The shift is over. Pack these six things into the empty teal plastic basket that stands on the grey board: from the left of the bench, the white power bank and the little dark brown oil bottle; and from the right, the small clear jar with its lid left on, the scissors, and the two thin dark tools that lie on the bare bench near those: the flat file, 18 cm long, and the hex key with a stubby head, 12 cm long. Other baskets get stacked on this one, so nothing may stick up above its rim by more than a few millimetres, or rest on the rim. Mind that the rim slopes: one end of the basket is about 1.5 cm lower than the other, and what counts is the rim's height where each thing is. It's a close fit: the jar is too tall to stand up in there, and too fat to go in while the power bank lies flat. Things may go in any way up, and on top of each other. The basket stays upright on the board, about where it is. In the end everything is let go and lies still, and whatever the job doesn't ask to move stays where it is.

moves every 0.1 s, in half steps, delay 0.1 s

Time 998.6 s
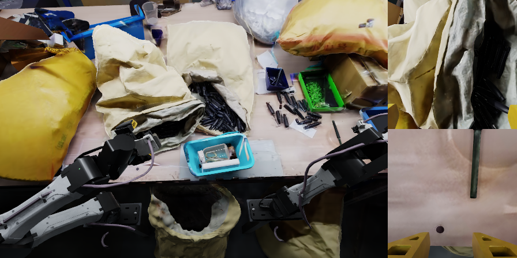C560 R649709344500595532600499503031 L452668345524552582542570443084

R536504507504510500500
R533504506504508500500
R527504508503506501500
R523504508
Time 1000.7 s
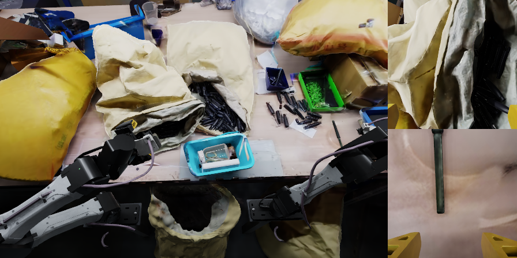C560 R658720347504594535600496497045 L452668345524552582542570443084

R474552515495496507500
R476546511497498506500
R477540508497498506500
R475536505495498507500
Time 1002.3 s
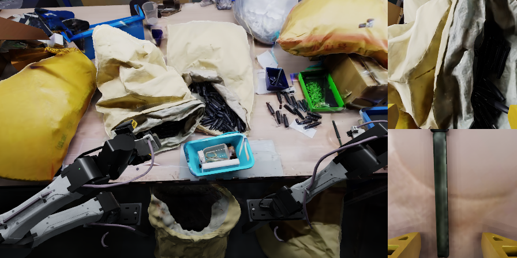C560 R657730351502594535600499498045 L452668345524552582542570443084

R490506499
R490506499
R490506499
R490506499
R490506499
R490506499
R492506498
R492506498
R492506498
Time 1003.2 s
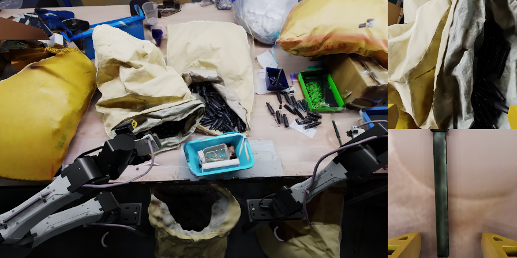C560 R657730351502594534600499498045 L452668345524552582542570443084

R492506498
R492506498498498501460
R493504499498498501460
R494506497498500501477
R497504495498500501492
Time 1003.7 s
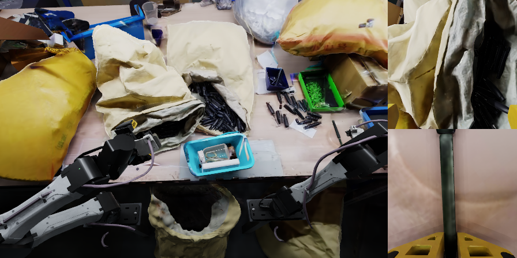C560 R657730352502594534600498498008 L452668345524552582542570443084

R497504495498500501492
R497504495498500501492
R497504495
R498504497
R497504495
R498504497
R497504495
R498504497
R497504495
R498504497
R497504495
R497504495
R497504495
R497504495
R497504495
R495478496
R491452496498498501492
R466426496499482498492
R458400503502470487492
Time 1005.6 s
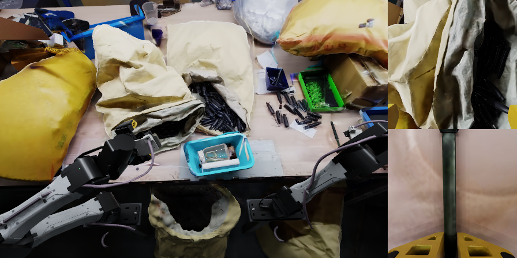C560 R650730349493595530600507500008 L452668345524552582542570443084

R449384508508456477492
R443378509511448475492
R435388507512446477492
R432400506511444478492
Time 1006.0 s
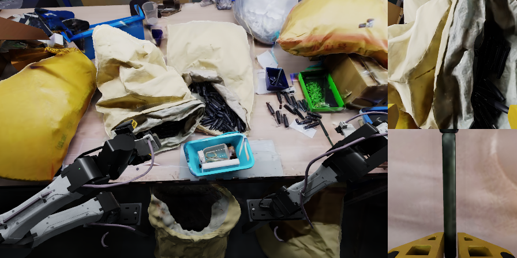C560 R636716349489595528597505523008 L452668345524552582542570443084

R435412507511448478492
R440422508512450480492
R453434506511460482492
R450442505511460482492
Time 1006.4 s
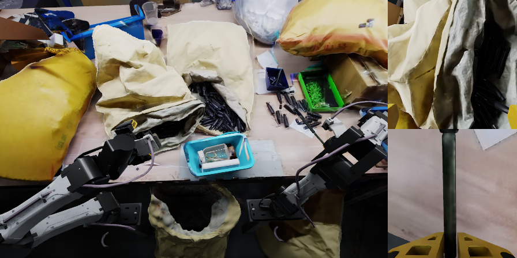C560 R622707348484596525589502546008 L452668345524552582542570443084

R445446504511460482492
R447448504509464483492
R445452504510464485492
R440458504510462485492
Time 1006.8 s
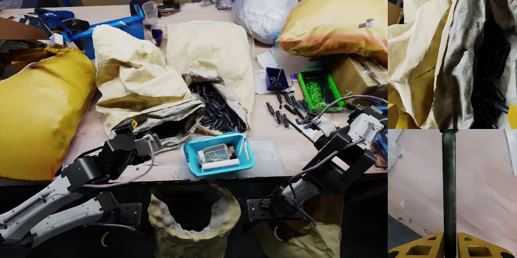C560 R611703347482596522578500563008 L452668345524552582542570443084

R444462502511466487492
R442464503511466487492
R436468501511464487492
R437470503509466488492
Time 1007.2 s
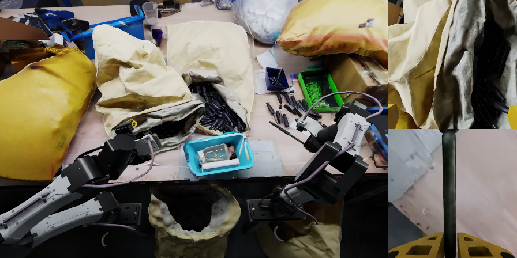C560 R596701346480596518562499578008 L452668345524552582542570443084

R436472504509466488492
R433474503510466490492
R436476501510470490492
R436474504510470490492
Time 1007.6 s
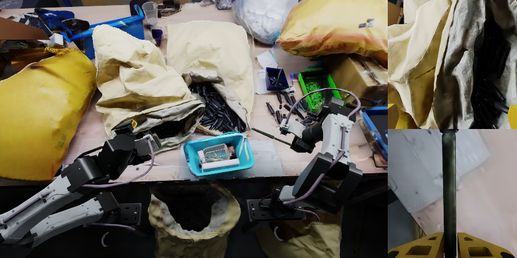C560 R584700345479597514546497589008 L452668345524552582542570443084

R431474504509470492492
R436476504508474493492
R435476502509476492492
R431476504510474494492
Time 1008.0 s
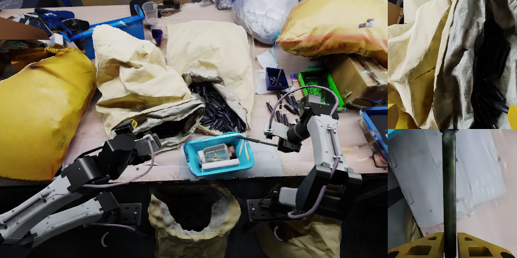C560 R572700344480597509527497596008 L452668345524552582542570443084

R434476505509476495492
R432476506509476495492
R428476506509476495492
R432474510510478497492
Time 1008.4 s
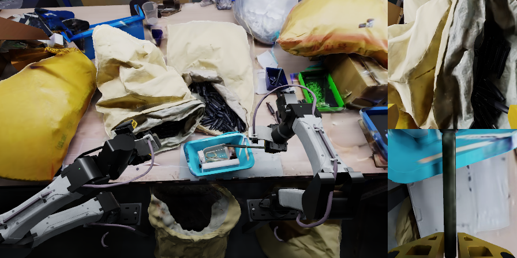C560 R558700342481598504507498600008 L452668345524552582542570443084

R437474515511480499492
R443472521512482500492
R447466525514484501492
R454464528515488503492
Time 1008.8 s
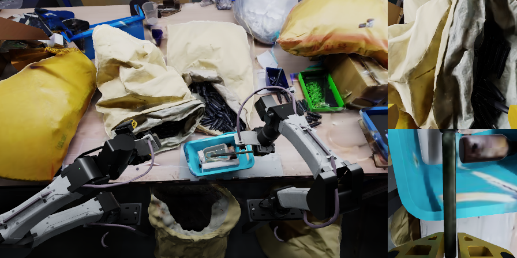C560 R549701339483599498493501600008 L452668345524552582542570443084

R465464531515494503492
R469466531514496504492
R472466532515496506492
R473466529515494506492
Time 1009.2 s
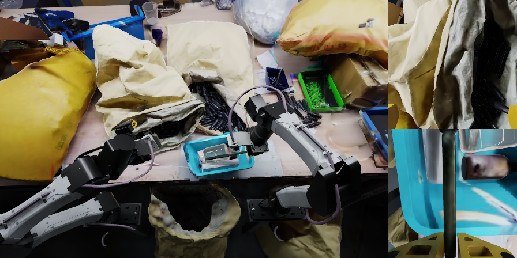C560 R544700339484599497487501599008 L452668345524552582542570443084

R473466529515494506492
R473466529515496506492
R473468529515496506492
R475466530515496506492
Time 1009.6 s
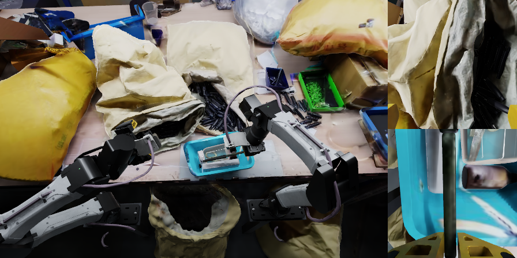C560 R542700338485599496483502598008 L452668345524552582542570443084

R480466530516498507492
R485466531516500507492
R489468529516502507492
R489468529516502507492
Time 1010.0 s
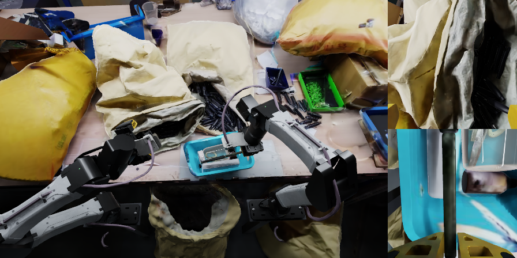C560 R541700339486599495481502598008 L452668345524552582542570443084

R489466529516502507492
R489466529516502507492
R490472524513502507492
R494482515509502504492
R498490508
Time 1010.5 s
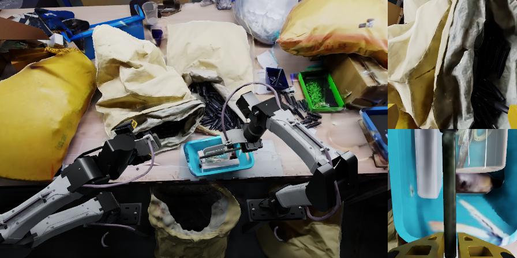C560 R539697342483599500482496598008 L452668345524552582542570443084

R500492504
R501494502
R501494502
hold
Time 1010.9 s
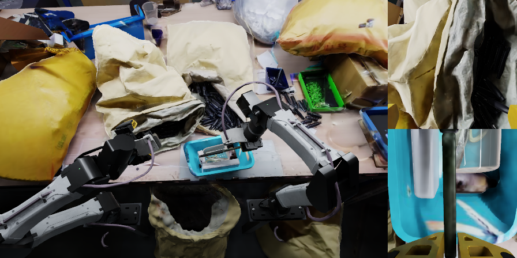C560 R539696342483598502482495598008 L452668345524552582542570443084

hold
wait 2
R503510496501502493492
R505518493504504486492
R507528487505504481492
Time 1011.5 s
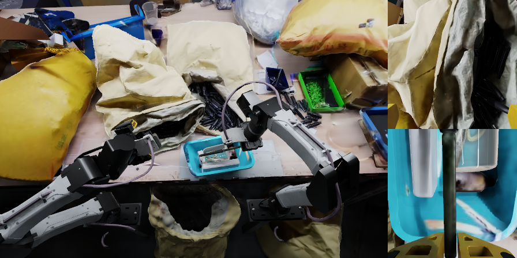C560 R539696343484599505483493598008 L452668345524552582542570443084

R513540479502506476492
R517552477499506478492
R515556482497504483492
R515554485496504489492
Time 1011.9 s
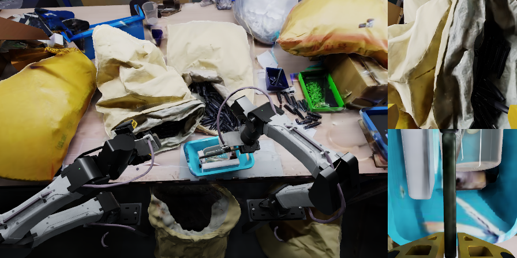C560 R539702342492599509484490598008 L452668345524552582542570443084

R514554483495502491492
R511552482493500492492
R513552479492500491492
R515544478492498491492
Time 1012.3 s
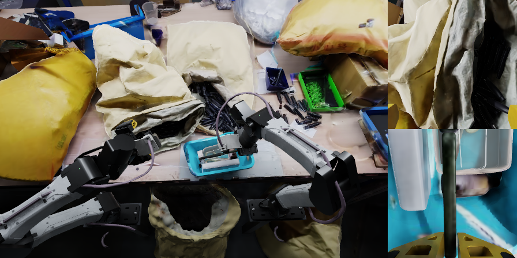C560 R538706342490599510485489598008 L452668345524552582542570443084

R519544480491500489492
R520542482493500488492
R518542483493500488492
R520544482493500488492
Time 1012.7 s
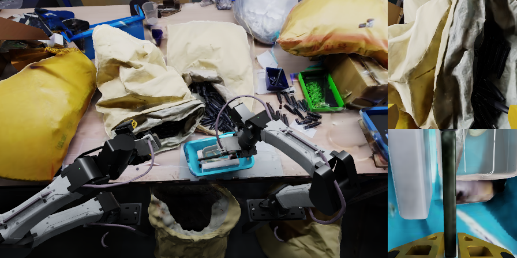C560 R538708342489599510485489598008 L452668345524552582542570443084

R520546482493500488492
R520546482492500486492
R520540482492500486492
R520538482492500486492
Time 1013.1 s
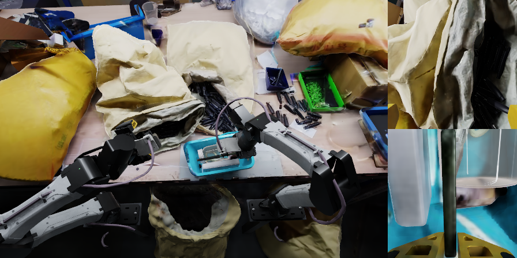C560 R538710342489599510485488598008 L452668345524552582542570443084

R521536481492500486492
R521536481492500486492
R521536481492500486492
R521534481492500486492
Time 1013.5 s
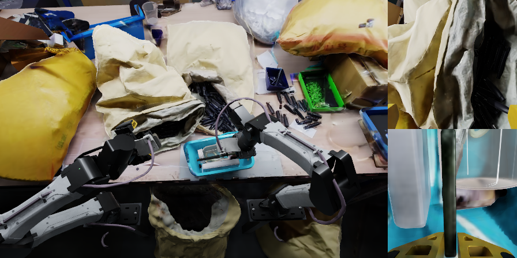C560 R538711341490599510484489598008 L452668345524552582542570443084

R517526486493500488492
R503508494
R497502495
R495500496
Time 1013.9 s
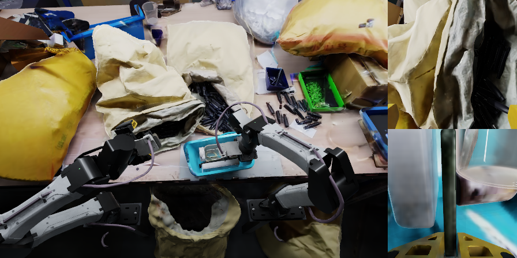C560 R541714340497600508484491598008 L452668345524552582542570443084

R495500496
R496500497
R496500497
R496500497
R496500497
R496500497
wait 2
R499498498498500501514
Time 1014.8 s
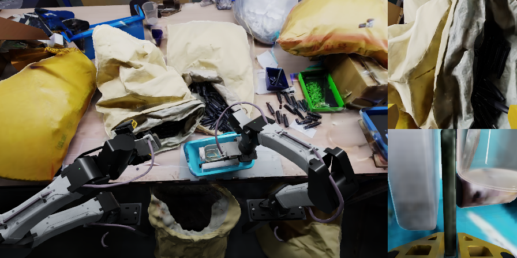C560 R540714340496600507484492598008 L452668345524552582542570443084

R500498500500500500510
R499498503500500500507
hold
hold
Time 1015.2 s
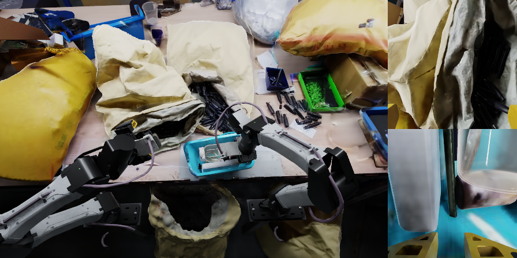C560 R540715340495600507484493598018 L452668345524552582542570443084

R499498503
R499496503
R499498503
R499498503
R499498503
R499498503
R499498503
R499498503
R499498503
R499498503
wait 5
R501492502
R501484502
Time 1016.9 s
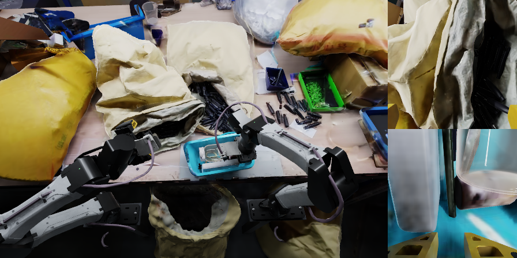C560 R540714340495600507484492598018 L452668345524552582542570443084

R501478502
R500476500
R493464504500500504500
R487452505499500510500
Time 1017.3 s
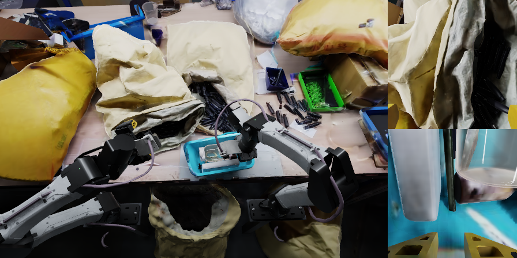C560 R540710340496600506484494599018 L452668345524552582542570443084

R471430509497502520500
R459414509494502526500
R449400510491502533500
R445396512488502536500
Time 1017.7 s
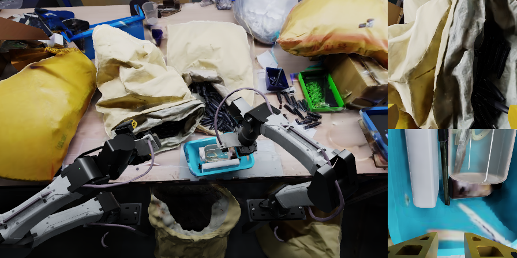C560 R535696342487599504485494599018 L452668345524552582542570443084

R446398510487502537500
R446400510487502537500
R451416507488502532500
R457430506491502528500
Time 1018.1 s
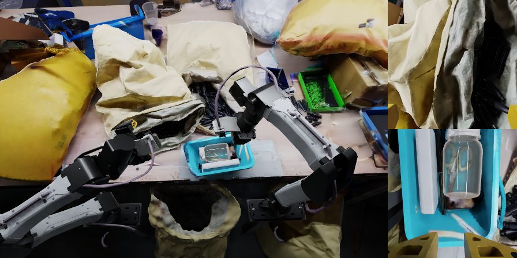C560 R528678344471596500487496599018 L452668345524552582542570443084

R473460501490502519500
R486482499493502513500
R494496497493502508500
R496500497494502506500
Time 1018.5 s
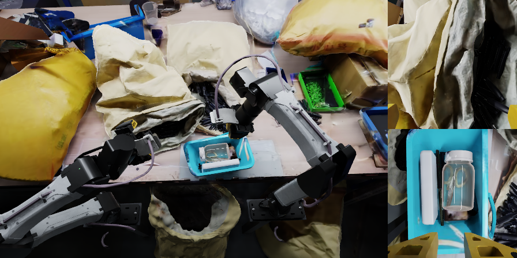C560 R524673344465594498486497599018 L452668345524552582542570443084

R498500497496502505500
R499500498496502505500
hold
hold
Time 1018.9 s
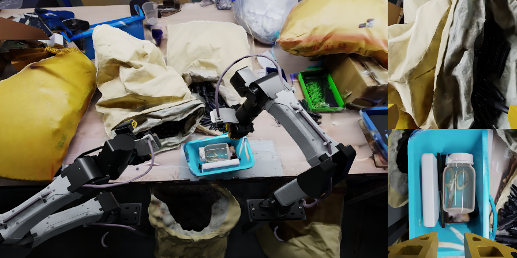C560 R524673344463593497487498599018 L452668345524552582542570443084

hold
hold
hold
R502504499
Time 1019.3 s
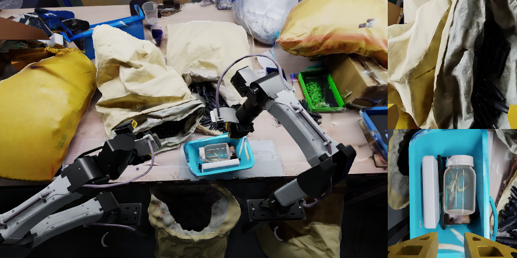C560 R524673344462593497487499599018 L452668345524552582542570443084

R502504499
R502504499
R502504499
R502504499
R501504497
R501504497
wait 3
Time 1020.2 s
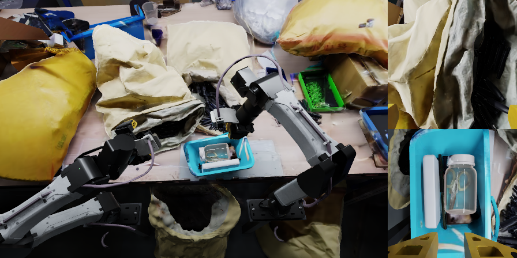C560 R524673344463593496487499599018 L452668345524552582542570443084

hold
hold
hold
hold
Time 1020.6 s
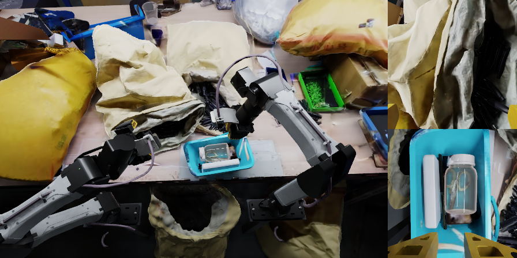C560 R524673344463593496487499599018 L452668345524552582542570443084

done
